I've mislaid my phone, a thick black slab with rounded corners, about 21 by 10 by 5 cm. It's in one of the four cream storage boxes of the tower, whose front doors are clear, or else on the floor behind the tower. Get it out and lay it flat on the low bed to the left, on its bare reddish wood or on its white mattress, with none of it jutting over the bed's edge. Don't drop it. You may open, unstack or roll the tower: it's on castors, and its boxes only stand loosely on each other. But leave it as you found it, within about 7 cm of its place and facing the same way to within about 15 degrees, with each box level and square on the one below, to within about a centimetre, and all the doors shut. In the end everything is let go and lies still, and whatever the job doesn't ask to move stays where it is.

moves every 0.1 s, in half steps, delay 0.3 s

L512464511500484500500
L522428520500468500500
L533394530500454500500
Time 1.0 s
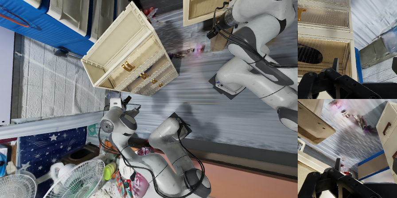C567 R527676356469589534428501431088e610663241 L378675254467587536426500433088e491631152

L540374534499446499500
L541368535500444497500
L540370536500442494500
L537372539501442493500
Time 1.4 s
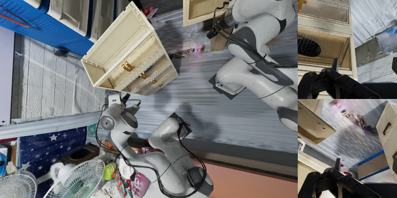C567 R527676356469589534428501431088e610663241 L381666256462587531435499424088e493631155

L537374542501442493500
L536374546501444493500
L536374546501444493500
L538372548502442491500
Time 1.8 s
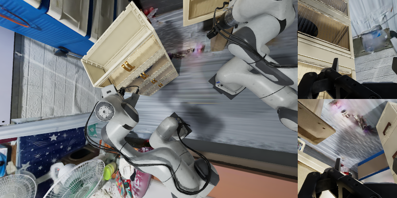C567 R527676356469589534428501431088e610663241 L388648260454586520459499409088e498629165

L536370546504442493500
L535376554503442494500
L534382561503442494500
L530402574501444496500
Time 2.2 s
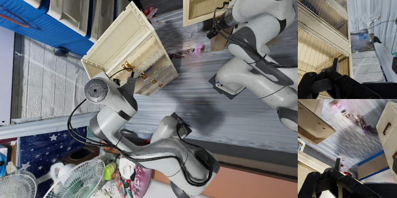C567 R527676356469589534428501431088e610663241 L394630265451587507485499401088e498623178

L524418584501446496500
L513440572500458497500
L511456577501462496490
L511468580501462496490
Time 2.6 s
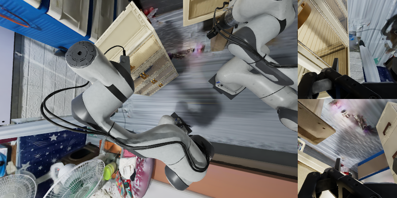C567 R527676356469589534428501431088e610663241 L400616273452587495512500401088e493617193

L512474584503464497492
L514478591501464499495
L516482596504464498495
L514482591504464498495
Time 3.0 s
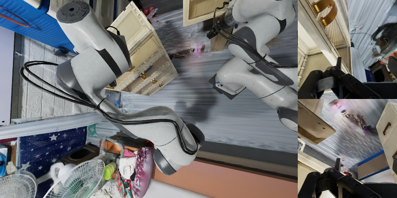C567 R527676356469589534428501431088e610663241 L403612284454588485530499405078e484612206

L509480568507474495500
L507486549508478497500
L506492535508482497500
L511500529506484500500
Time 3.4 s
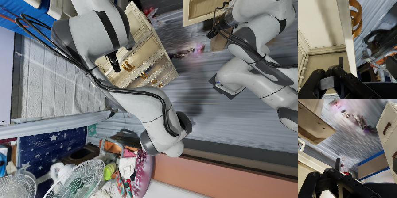C567 R527676356469589534428501431088e610663241 L406613298457587475546497411072e472611219

L515502522506488500500
L515508513504490501500
L512512505504494501500
L511514502503494500500
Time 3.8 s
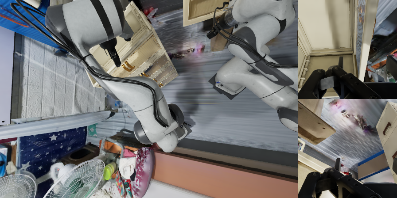C567 R527676356469589534428501431088e610663241 L405614304460588474552498415072e465611227

L509520502
L506522505
L503524506
L502522507
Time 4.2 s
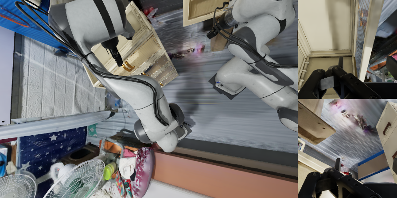C567 R527676356469589534428501431088e610663241 L406616304461588473554498416072e465612228

L502516507
L502510507
L502506507
L502504507506498503500
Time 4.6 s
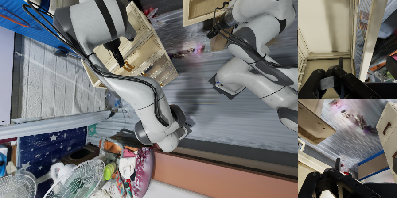C567 R527676356469589534428501431088e610663241 L407619304461588472555498416072e466611226

L503502506
L504502504
L503502503
hold
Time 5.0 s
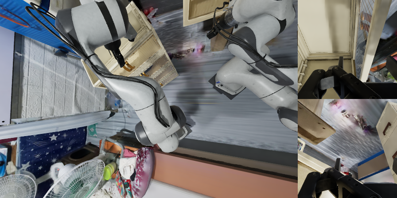C567 R527676356469589534428501431088e610663241 L407619304461588473555499417072e467611225

hold
hold
hold
hold
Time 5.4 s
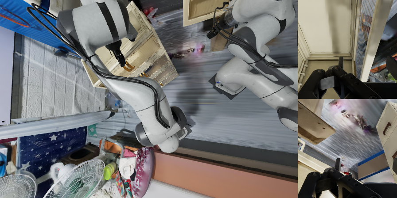C567 R527676356469589534428501431088e610663241 L407620305461588474555500417072e467611225

hold
L503498500500500500483
L504498501500500500483
L504498501500500500460
L504496501500500500460
L503496500499500501460
L503496500499500501460
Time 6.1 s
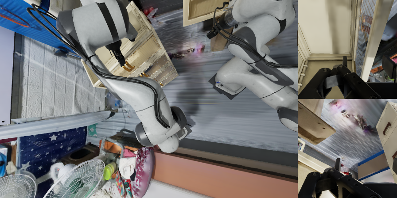C567 R527676356469589534428501431088e610663241 L407620305461588474555500417057e467611225

L503496500499500501466
L503496500499500501476
L503496500499500501485
L500496500499500501487
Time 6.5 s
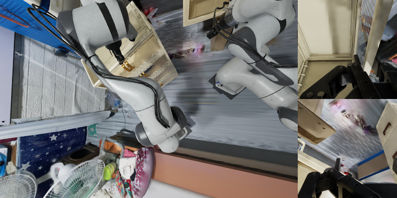C567 R527676356469589534428501431088e610663241 L407620305461588474555500417016e467611225

L500496500500500500487
L501496499500500500487
L501496499
L501496499
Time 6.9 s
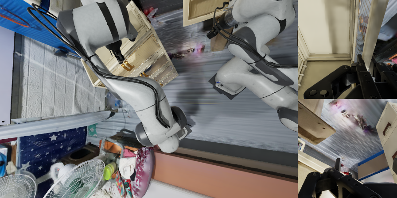C567 R527676356469589534428501431088e610663241 L407620305461588474555500417014e467611225

L501496499
L501496499
L501496499
L501496499
L501496499
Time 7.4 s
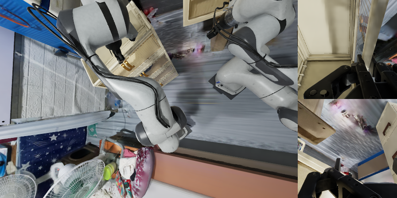C567 R527676356469589534428501431088e610663241 L408620305461588474556500417014e467611225

L501496499
L501496499
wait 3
L499490499
L499484499
L496474502
L492466506
L488460508
L483454509
L486462506
L487468505500502506490
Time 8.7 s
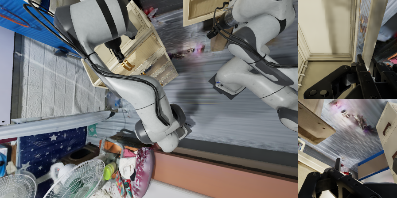C567 R527676356469589534428501431088e610663241 L408618306463589473556499417014e466612228

L489474503502502507490
L489476501503502508490
L489476501503502508490
L489476501503502508490
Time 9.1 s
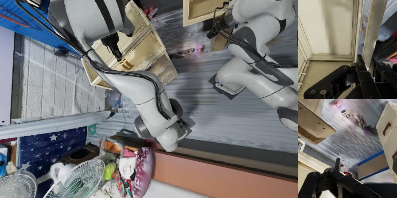C567 R527676356469589534428501431088e610663241 L408616307464589473556497417014e464614232

L487478499503502508490
L487478499503500508490
L484482499502500507490
L487488499503500506490
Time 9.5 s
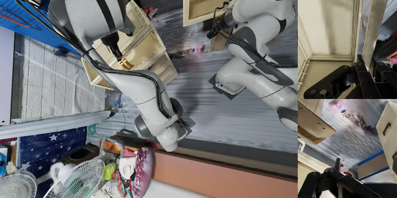C567 R527676356469589534428501431088e610663241 L408615307464589473555497417014e464614233

L489494501
L492498503
L496502504
L502504504
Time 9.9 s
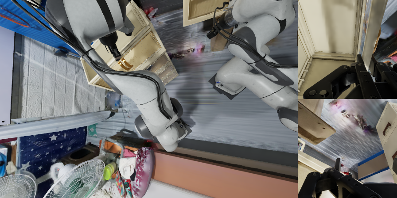C567 R527676356469589534428501431088e610663241 L407613306461588474555499417015e464614233

L503506503
L503506503
L501506501
L500506500
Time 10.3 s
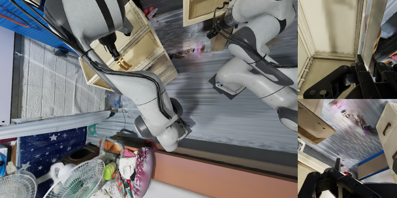C567 R527676356469589534428501431088e610663241 L406612306460588474555500417015e464614233

L499504499
hold
hold
hold
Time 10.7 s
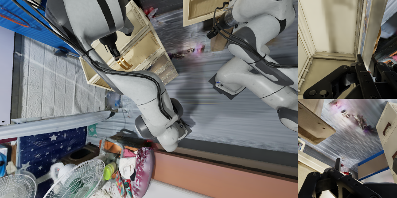C567 R527676356469589534428501431088e610663241 L407613307460588474555500416015e465614233

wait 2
L504492496
L507484493
L508476485
L509468478
L508462467
L508460459
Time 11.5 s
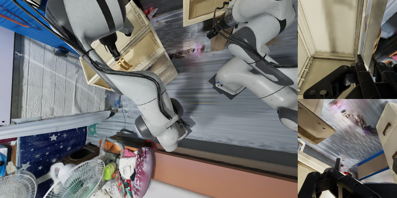C567 R527676356469589534428501431088e610663241 L406613307460588474555500416015e465614233

L508460453
L509462451
L511472464
L510482477
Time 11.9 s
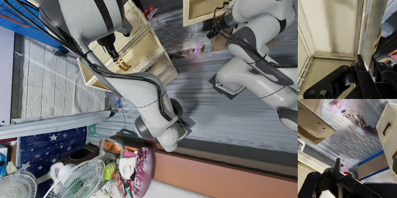C567 R527676356469589534428501431088e610663241 L407609303460588474555501417015e464613232

L509490487
L510494492
L510496492
L508496494
